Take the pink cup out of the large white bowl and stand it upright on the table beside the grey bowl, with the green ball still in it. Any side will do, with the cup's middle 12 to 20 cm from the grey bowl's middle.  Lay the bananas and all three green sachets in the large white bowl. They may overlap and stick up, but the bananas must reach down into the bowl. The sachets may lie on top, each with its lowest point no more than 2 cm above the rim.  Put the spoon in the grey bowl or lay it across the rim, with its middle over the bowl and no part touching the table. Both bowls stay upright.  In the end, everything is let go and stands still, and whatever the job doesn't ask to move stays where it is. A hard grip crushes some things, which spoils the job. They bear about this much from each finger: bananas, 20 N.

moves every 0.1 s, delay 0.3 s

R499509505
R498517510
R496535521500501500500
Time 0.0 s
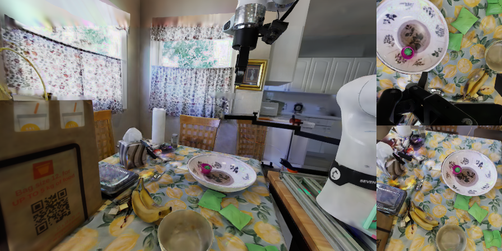C512 R540494381499600505474504404087e653419335

R494548530500502500500
R493562539500503500500
R493570545
R493574548500503499500
R492576548499503499500
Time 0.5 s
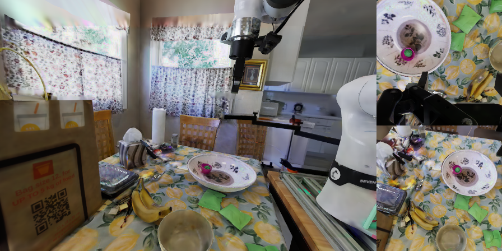C512 R539506387498600504471503404087e647417337

R492575549499503499500
R491576549500503499500
R491576549500503499500
R490576548499504499500
R488576549498504499500
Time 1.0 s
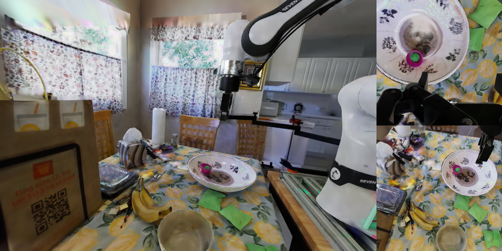C512 R537533402499600502466502406087e628413345

R486576551498504499500
R486577553499503499500
R486578554500503499500
R486572550
R486566545500501499500
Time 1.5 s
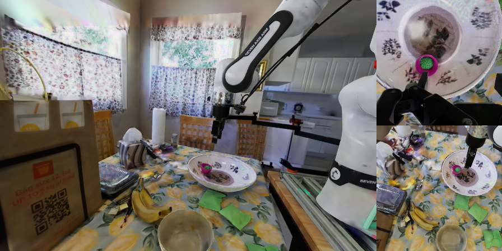C512 R535560417499600500460500409087e601417358

R486551535
R487537527
R488521518
R490509512
R492502507500500503500
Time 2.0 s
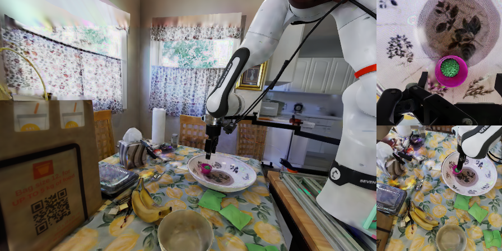C512 R534581430502600500457501410087e580428369

R493498505500500503500
R494498504500499503500
R495498504500499503500
R496499504
R498499503
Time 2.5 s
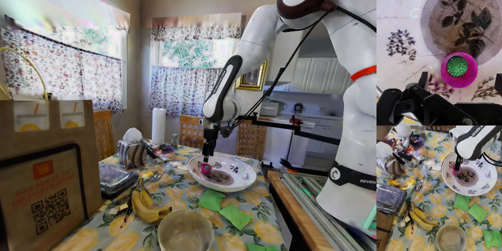C512 R532586432502600500457501410087e576432372

hold
hold
hold
hold
hold
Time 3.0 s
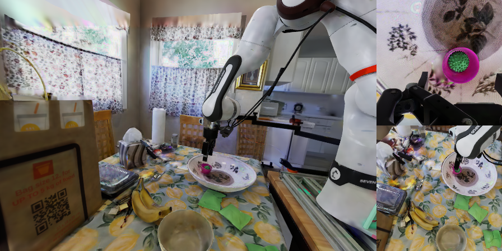C512 R531585434500600500458500409087e577433373

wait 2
R500508497500500500489
R500516494499500500489
R500523494499500500491
R501525496
R502524500
R501520502
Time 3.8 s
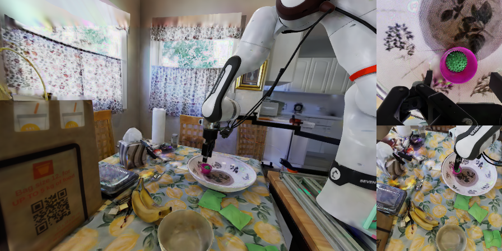C512 R530587432500600500458500409076e576433374

R499516503
R498513503
R498512502
R498512502
R499511501
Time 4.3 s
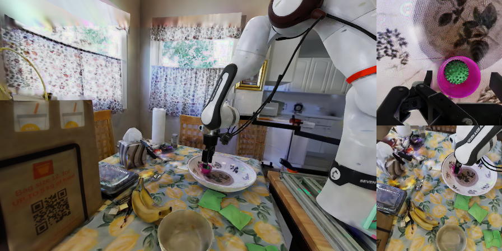C512 R531594431500600499458499409077e573438377

R499509502
R499506502
R499503502
R499502501
R499502501
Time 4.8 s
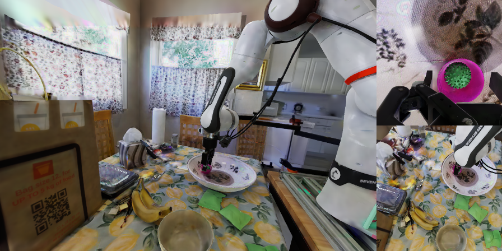C512 R531597431500600499458499409077e571440378

R499502501
hold
hold
hold
hold
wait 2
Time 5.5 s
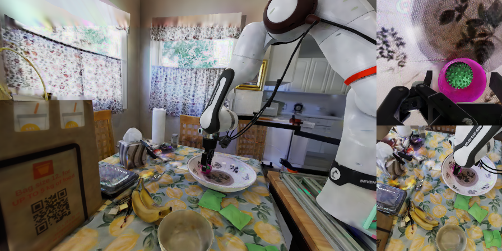C512 R531598432500600499458499409077e571440379

R500499500500500500460
R500499500500500500460
R500499500500500500460
R500499500500500500460
R500499499500500500460
R500499499500500500460
